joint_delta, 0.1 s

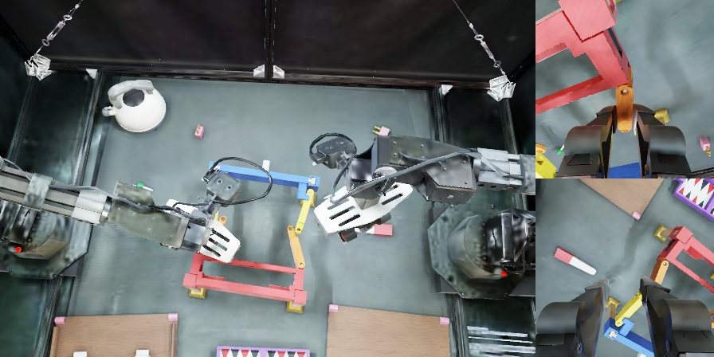R joints -6 -9 10 12 89 56, -23 -159 242, -18 -1 -98, -48 87 8, 29. L joints -8 5 21 14 59 -76, -9 97 108, 21 -13 -97, 49 87 -1, 13. Camera -184 -12 924, 35 0 -94, 4 -100 1

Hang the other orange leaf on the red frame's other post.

R500500500500500500501 L499503502501496496487
